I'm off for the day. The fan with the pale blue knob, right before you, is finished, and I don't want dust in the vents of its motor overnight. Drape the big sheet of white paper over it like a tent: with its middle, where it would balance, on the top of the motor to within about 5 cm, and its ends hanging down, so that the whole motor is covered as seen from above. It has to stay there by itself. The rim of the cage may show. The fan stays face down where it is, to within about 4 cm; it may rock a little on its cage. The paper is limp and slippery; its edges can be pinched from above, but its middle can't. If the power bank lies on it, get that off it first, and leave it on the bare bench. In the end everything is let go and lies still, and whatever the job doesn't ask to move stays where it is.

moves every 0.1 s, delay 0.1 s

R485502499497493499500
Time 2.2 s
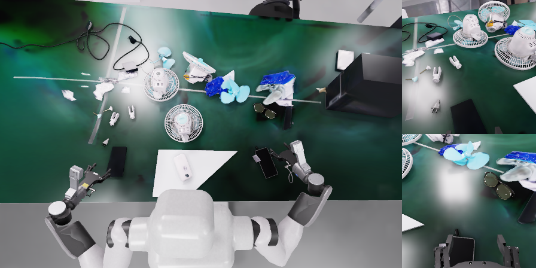C572 R602789329467559573592502539071e586770213 L390786303530558576593502463070e422759189

R470504498495486497500
R479503498496490497500e523484495
R478504497496490497500e527479495
R470508494493485495500
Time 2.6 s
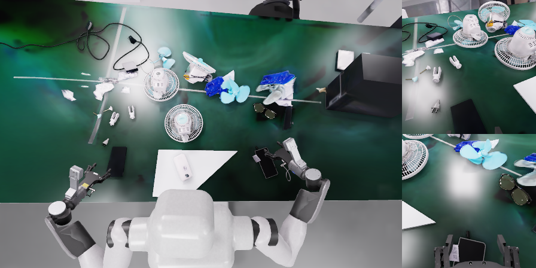C572 R593789329459563566586502551071e592766214 L390786303530558576593502463070e422759189

R477505496495489497500
R478504498497489496500
R469505497496484495500e531474510
R478502498497489497500e529473507
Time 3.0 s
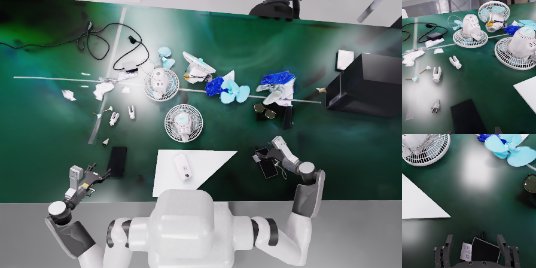C572 R582791328452569553575502566071e600760215 L390786303530558576593502463070e422759189

R481506495496489495500
R470508494495484494500
R464505495496481494500e526473528
R466504496496481494500e526470532
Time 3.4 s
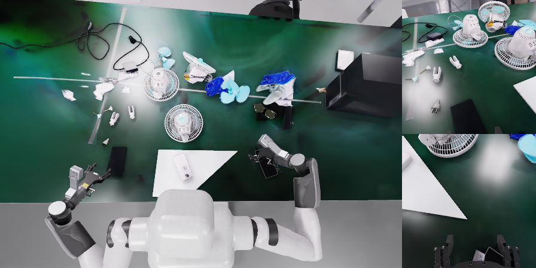C572 R571793326447575539560502580071e610751222 L390786303530558576593502463070e422759189

R468506495496481492500
R468505497498482492500
R469504497499482493500
R469503497499481493500e505486540
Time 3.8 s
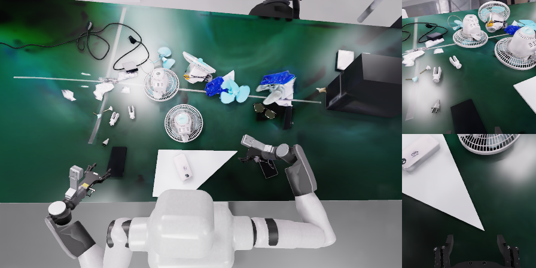C572 R557796324447582520537502593071e617743235 L390786303530558576593502463070e422759189

R469502498499481493500e501491541
R471502500500482493500
R470502500501482494500
R468502499501482495500
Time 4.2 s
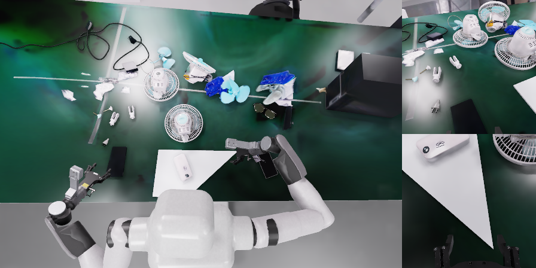C572 R545799321453588503511502599071e617742250 L390786303530558576593502463070e422759189

R468502498501482495500e487501537
R468502498502481495500e488493539
R472503499503481494500
R472503498502481494500
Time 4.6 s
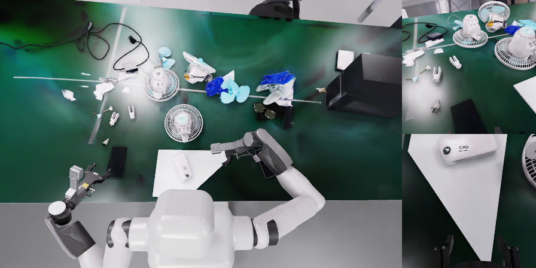C572 R533801320461592493485501599071e611742265 L390786303530558576593502463070e422759189

R472504496502481494500e484484539
R474503498503481494500
R474503498504481495500
R474504497504482495500
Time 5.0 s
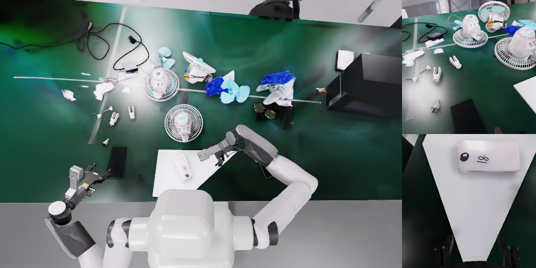C572 R522804318471595486458501591071e604738279 L390786303530558576593502463070e422759189

R476505496504481495500
R476504497504481495500e475484529
R477504497504481496500
R477504497504481496500
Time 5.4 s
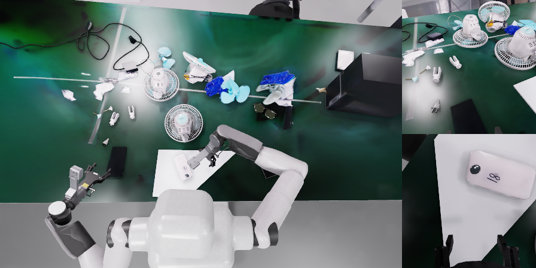C572 R512806316482597484436501576071e595734291 L390786303530558576593502463070e422759189

R478505495504481496500
R479505496505481497500
R480505496505481497500
R480505495504481497500e473483517
